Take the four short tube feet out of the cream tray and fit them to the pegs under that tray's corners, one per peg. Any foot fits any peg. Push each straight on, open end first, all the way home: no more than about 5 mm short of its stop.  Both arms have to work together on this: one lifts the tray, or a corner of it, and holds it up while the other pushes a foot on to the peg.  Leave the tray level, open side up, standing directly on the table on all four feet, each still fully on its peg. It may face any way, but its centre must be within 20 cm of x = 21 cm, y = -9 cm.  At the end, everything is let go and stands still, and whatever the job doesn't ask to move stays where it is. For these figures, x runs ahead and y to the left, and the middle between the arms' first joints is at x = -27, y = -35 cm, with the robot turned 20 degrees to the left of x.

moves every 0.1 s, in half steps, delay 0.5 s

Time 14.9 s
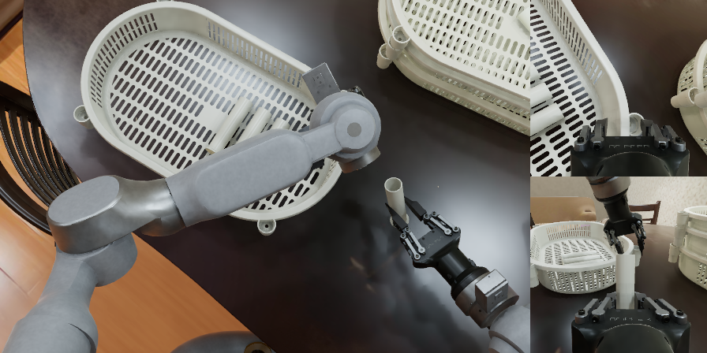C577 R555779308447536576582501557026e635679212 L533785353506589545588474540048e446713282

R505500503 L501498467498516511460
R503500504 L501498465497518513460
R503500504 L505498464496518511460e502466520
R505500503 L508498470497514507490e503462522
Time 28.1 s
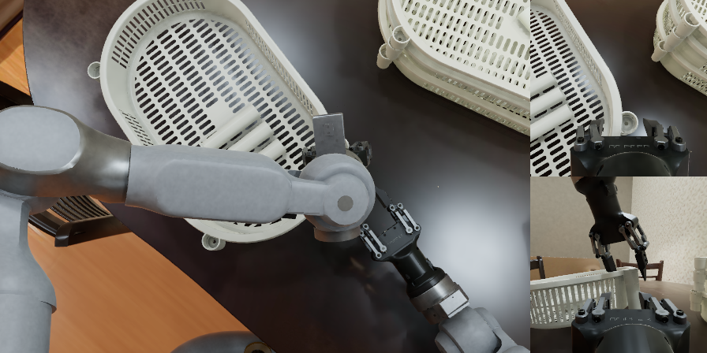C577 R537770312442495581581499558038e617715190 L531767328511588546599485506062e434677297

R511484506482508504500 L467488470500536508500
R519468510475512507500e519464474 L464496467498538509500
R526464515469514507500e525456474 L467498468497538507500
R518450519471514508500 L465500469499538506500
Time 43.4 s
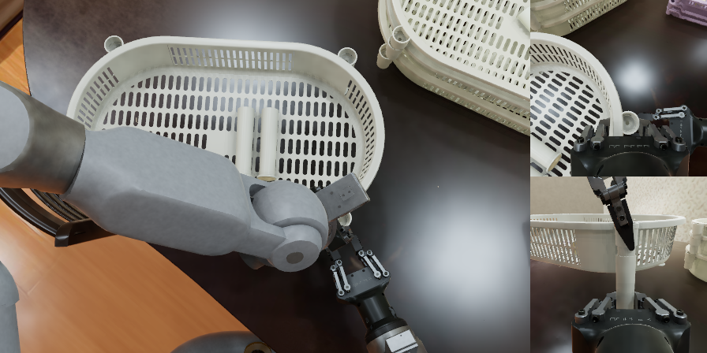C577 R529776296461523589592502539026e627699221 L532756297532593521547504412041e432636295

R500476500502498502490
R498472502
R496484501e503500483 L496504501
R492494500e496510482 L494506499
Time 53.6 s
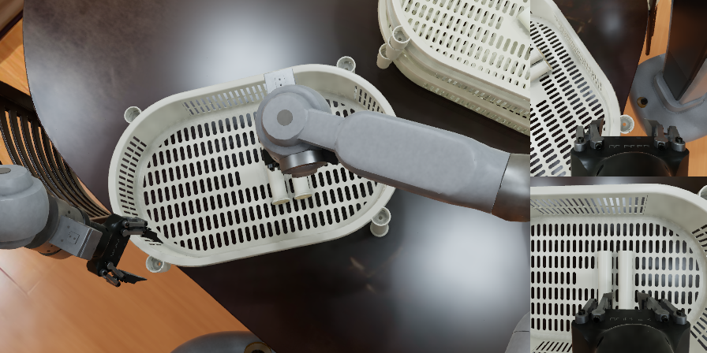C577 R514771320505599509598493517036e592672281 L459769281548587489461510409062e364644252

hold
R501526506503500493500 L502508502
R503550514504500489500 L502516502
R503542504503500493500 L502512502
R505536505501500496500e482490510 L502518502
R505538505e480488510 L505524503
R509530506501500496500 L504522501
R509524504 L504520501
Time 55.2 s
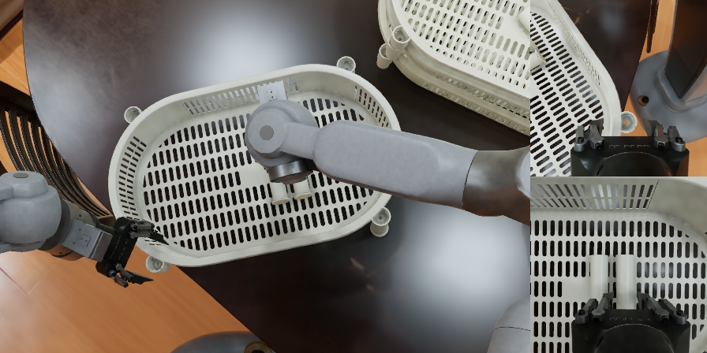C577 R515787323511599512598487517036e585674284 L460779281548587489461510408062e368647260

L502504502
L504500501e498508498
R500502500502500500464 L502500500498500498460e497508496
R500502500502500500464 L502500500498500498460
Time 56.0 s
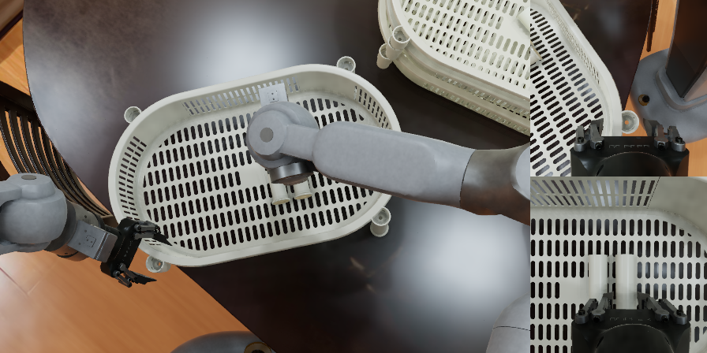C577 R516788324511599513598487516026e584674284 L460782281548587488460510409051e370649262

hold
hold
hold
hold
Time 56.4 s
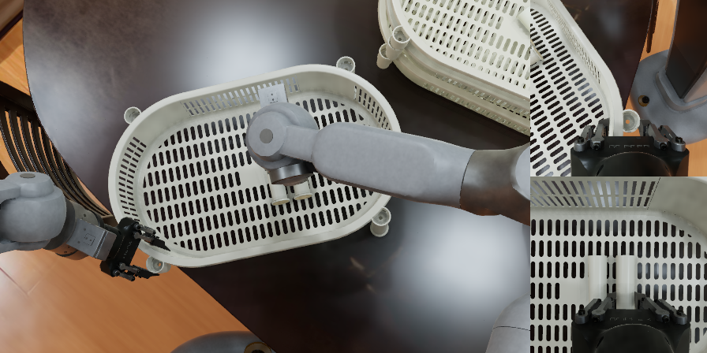C577 R516788323511599512598487517026e584674284 L460782282548587488461510409043e370649262

R498484498
R495470497
R492444500502500502490 L500490500
R488428500505498503490 L500480500
R491444504 L502482502
R490440500507492513490 L509468504
R487424499511486524490 L513450505
R486408501516484527490 L527444513502494498490
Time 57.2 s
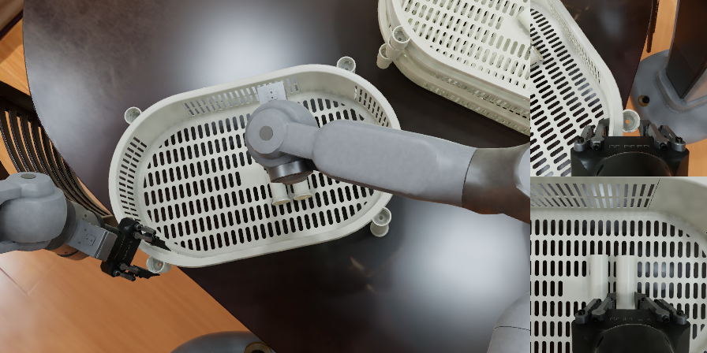C577 R515784322511599512598487517026e585672284 L460782281548587488461510409042e369649261

R485408495518486527490 L536444515502486498490
R488414492517486525490 L540450516500478500490
R490420490517488523490 L544458515500472500490
R492442491512492516490 L535468513502480500490e492510491
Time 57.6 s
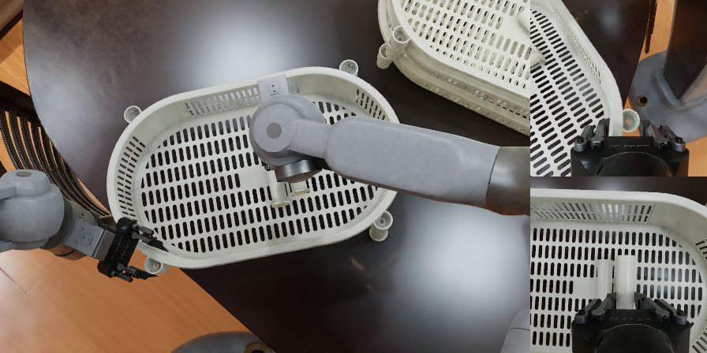C577 R513772323503599516598494521026e591666282 L460778281548587488461509408042e368647259

R498442488513490514490e541468461 L537470511500478500490e495512497
R501432485516490517490e550466447 L544472513498470500490
R505444487513492514490 L537476513500480500490
R518468470515492515490 L541476512500480500490
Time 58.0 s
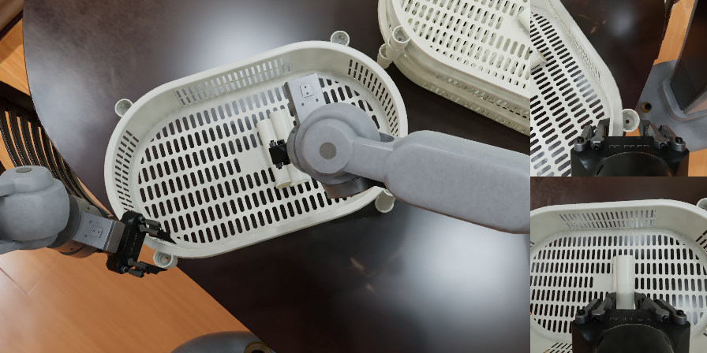C577 R510754323482595527595509531026e606661272 L466769283548588493474507404042e367645256

R533476450520490518490 L549474518500468502490
R527490453511494512490e551500422 L537478513502480502490
R522516457511494512490e540506428 L537480509502484500490e530478535
R526530460519490514490 L544480515500474502490e540472547
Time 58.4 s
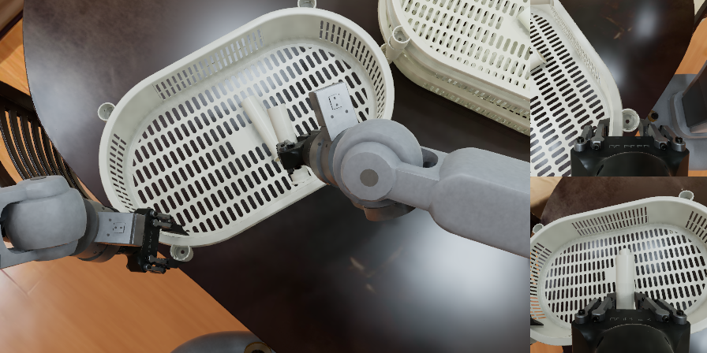C577 R509741321468588535591517539026e617657260 L473763285547588502494505400042e367647257

R529538451510494510490 L536480517502480502490
R521540455512494510490 L539480512500480500490
R520544457519490514490 L544482515498472502490e553476550
R519546455511494512490 L540482516502480502490e556462545
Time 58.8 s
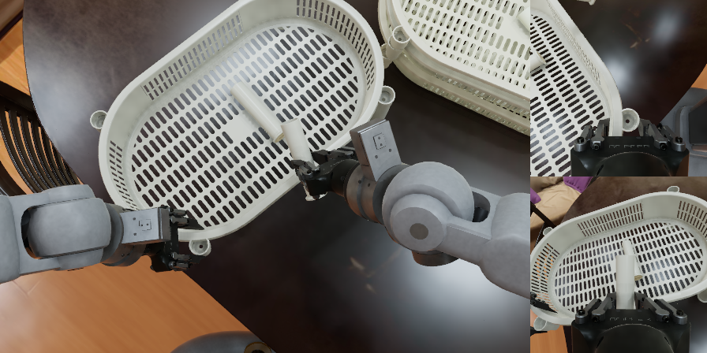C577 R514738314458581542586521546026e627659246 L479760287544589509511504401042e370647261

R518548459512496510490 L537480519504480501490
R512550461519492510490 L541480520500472502490
R517554462512494508490 L542482516502478500490e561470538
R513554467514494507490 L541482520502478502490e569464537
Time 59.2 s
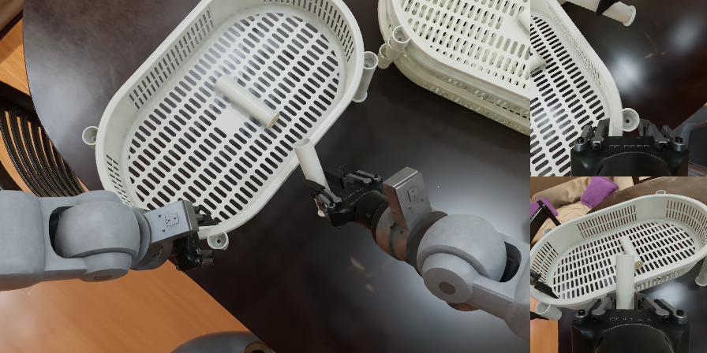C577 R519746306447568550580521556026e634663228 L488757290539591515533502406042e378643271

R507556464520492510490 L540480524501472504490
R507554466513494505490 L542480524502478500490
R497556466513492505490 L537484521502478500490
R486548472520490508490 L532486518500474502490
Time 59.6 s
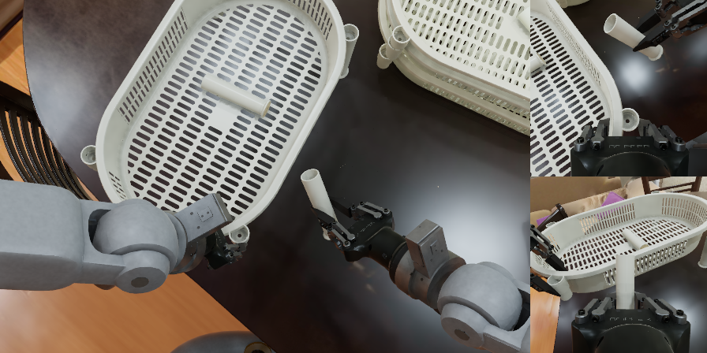C577 R521755299439558554575520563026e636667219 L495755291535591521548502412042e390639280

R490556469515492503490e489544525 L532486518502478502490
R484540483515494503490e488544521 L524488517502482500490
R478524492515494503490 L517490513502486500490
R479518496513494503490 L515492511502490500490
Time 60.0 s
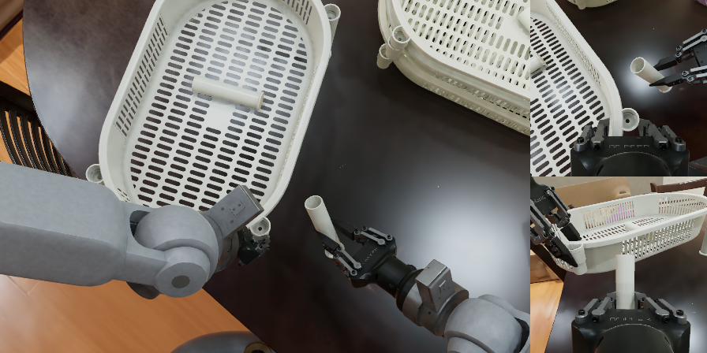C577 R521763294433548557571516569026e636670218 L500752294529592526562502421042e401635285

R483512497511496504490 L514492509502492500490
R487512499508496500490 L510494508502492500490
R492506502 L508494509
R493500506504500501490 L506494507e496516503
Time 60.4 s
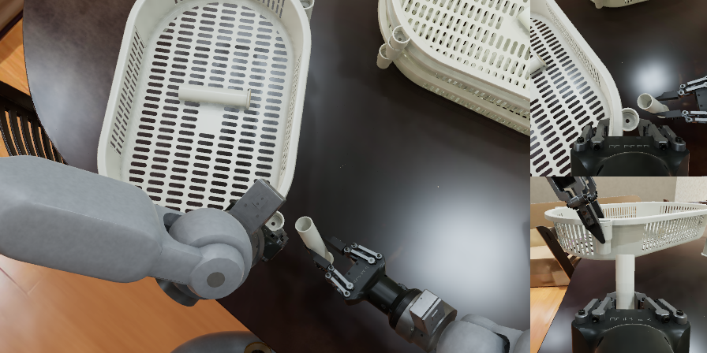C577 R517772288428537558565508576026e633678224 L504751295523593529574503433042e410635289

R489498508 L506494507e495518503
R486500509504500501490 L504496507
R486498509e496516499 L504494509
R491498506502498502490e498512492 L504494509
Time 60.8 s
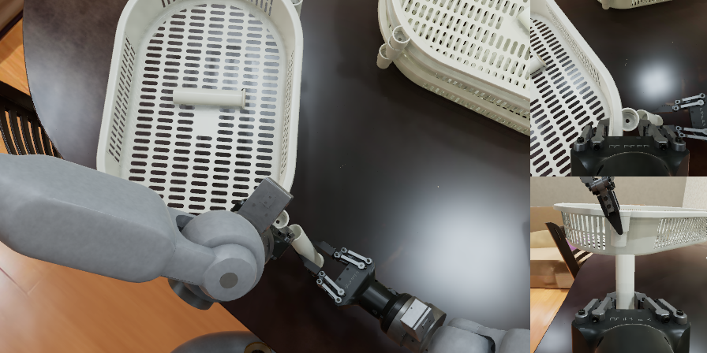C577 R514774287425533558562505578026e631683228 L506751295521593530577503436042e412636291

R497496505 L504494509
R503498505 L504496507
R501498504 L504496507
R501498504 L501496506
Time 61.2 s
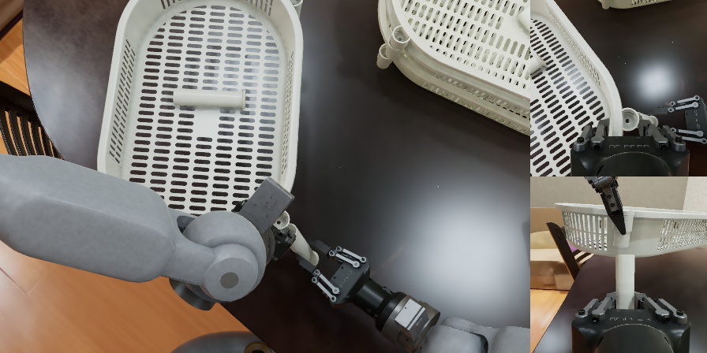C577 R511774288425531558562503578026e631685229 L506751295521593530577503436042e412637291

R501496504 L501496506
R501496504 L503496505
R501496504 L503496505
R501496504 L503496505
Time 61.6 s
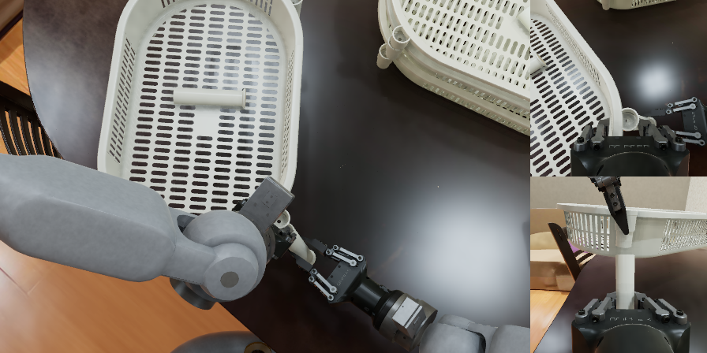C577 R511774288424531558561503579026e631686229 L506750296521593531577503436042e412637291

R501496504 L503496505
R501496504 L503496505
R500496502 L501498504
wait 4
R494492501498500502490
R490488502495500505490
R488486500493500506490
R487486499493500506490
R488490500
R489494506
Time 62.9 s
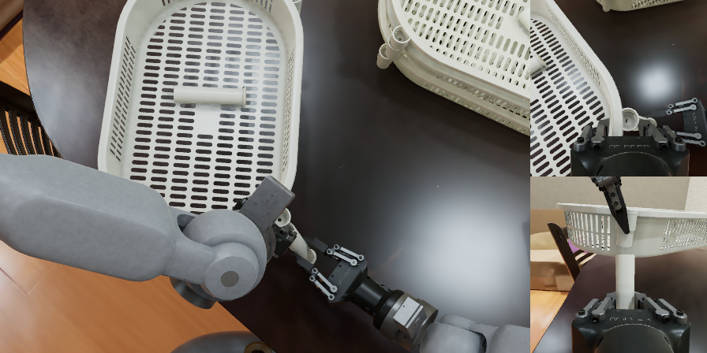C577 R511774289424531558561503579026e631686228 L506750296521593531577503436042e411637291

R488498509
R485496507e498512498
R486500509509502512490e488536500
R484500510520502526490 L504500497
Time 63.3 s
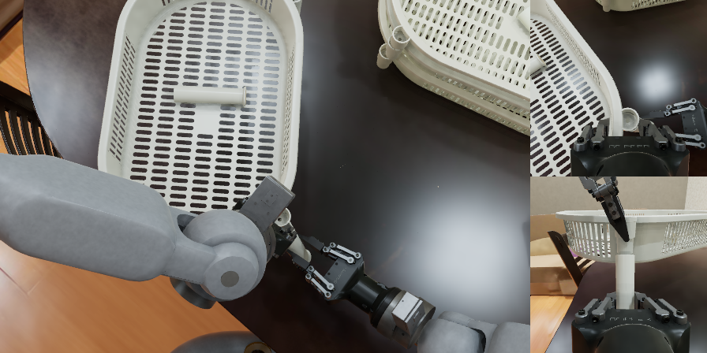C577 R509771289423530557562509578026e631685229 L506750296522593531577503436042e411637291

R484510510522502528490 L503500495
R484510512522502526490
R488506509517502523490e474594416
R493502506514502519490e471602363
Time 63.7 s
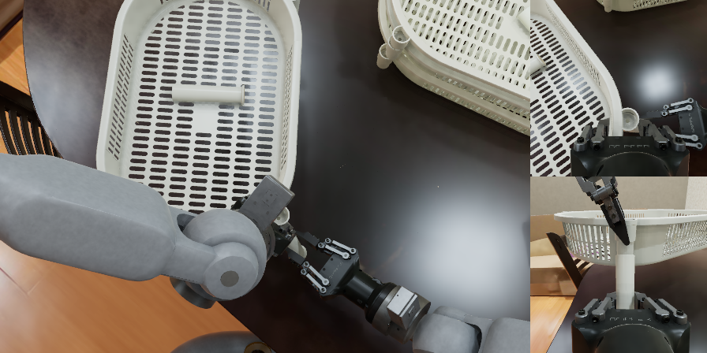C577 R506769291423525558562509578026e629689230 L506750297521593532577504437042e411637291

R499490504511504514490 L504500497
R503484504506504509490
R501478504503502505490
R498478502e498506472
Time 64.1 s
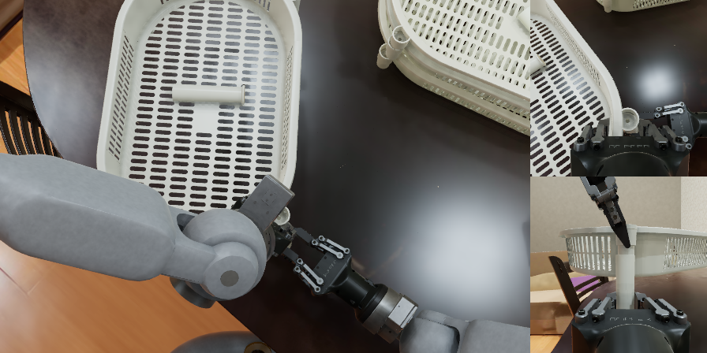C577 R503768294420500560560509579026e623702226 L506750297521593532577504437042e411637291

R498476500e498504470
R498470500
R496482501
R494492499
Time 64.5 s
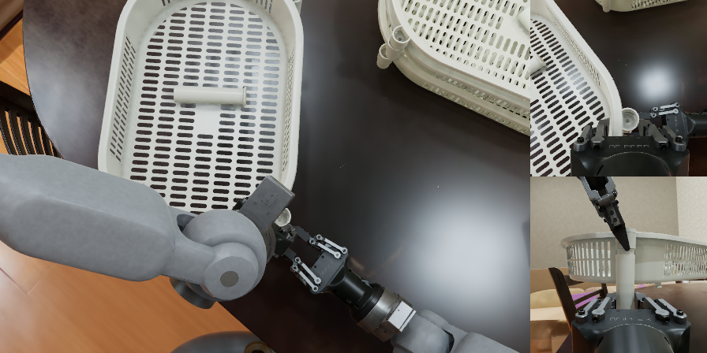C577 R503766294422491561561509579026e620713210 L506750296522593531577503436042e411637291

R494498499e483520479 L498502498
R494500499e482522473
hold
hold
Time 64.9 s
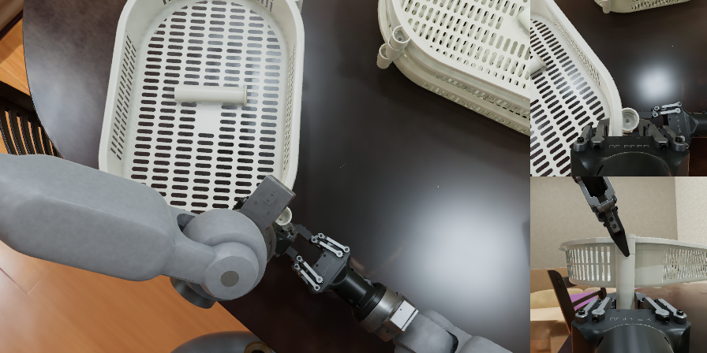C577 R504764294422492562561508579026e620713206 L507750297522592531577503436042e411637291

hold
hold
R498498498500500502518
R498498498500500502518
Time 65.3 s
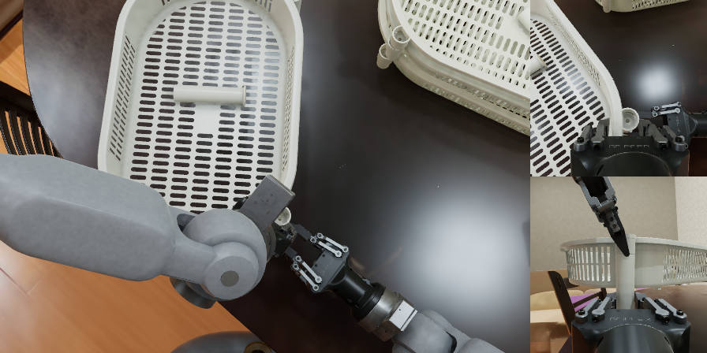C577 R503764294422491562561509579026e619715203 L506750296522593531577503436042e411637291

R500500500500500502515
R502504500500500500505
R502506502
R502506500
R502506500
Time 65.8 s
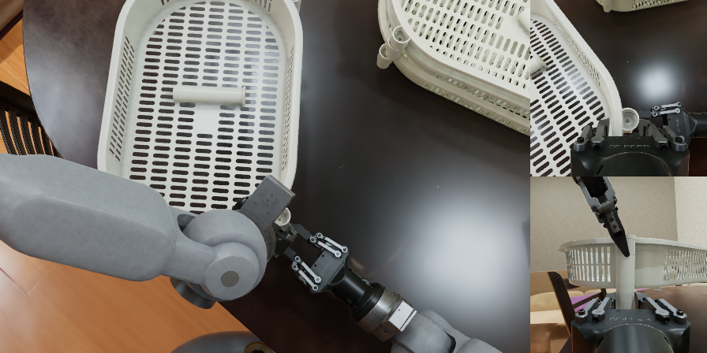C577 R502764294422489562561509579039e618716203 L506750296521593531577504436042e412637291

R525504483
R546504466
R553506450
R548504445
R543502442 L527514501502496500490
R538502445 L551528502504494499490
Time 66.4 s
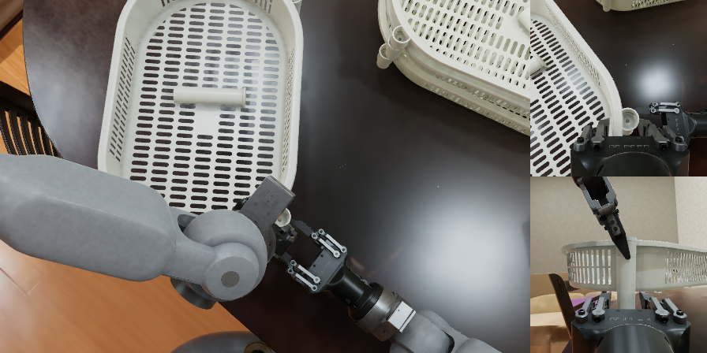C577 R504763293422488561561509579043e618715200 L506750296521593531577503436042e412637291

R526502460 L548528496e548552527
R525502464 L545528501502494500490e542564524
R526498458 L555534501504492499490
R521502465 L550528496
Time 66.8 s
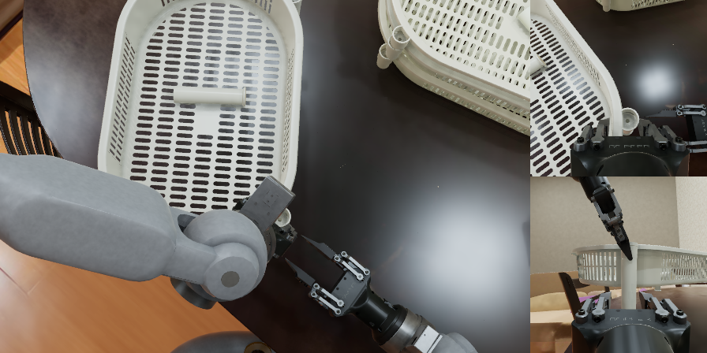C577 R513763282421489561560508579043e618712186 L508751297521592532578504438042e414639292

R512502487 L543524501502496500490e539554510
R504500499 L542526506504494499490e537564509
Re469512470 L542526497502494498490
Re460516463 L531518500
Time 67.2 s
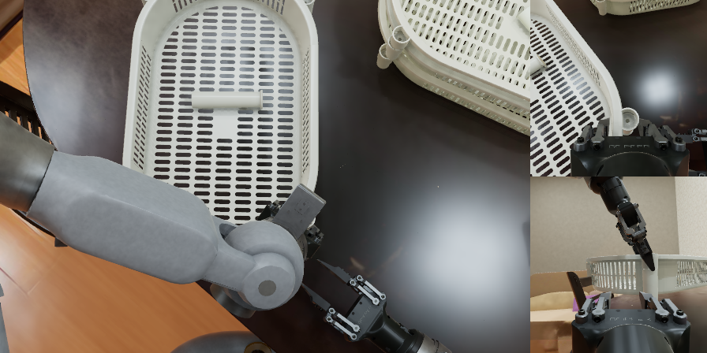C577 R517763274421489561560508579043e614711172 L517756296520592535580505440042e424647296

R503500504 L521516502502496500490
L516516501e516536501
Re471510478 L514516499e510538500
Re461514471 L512514500
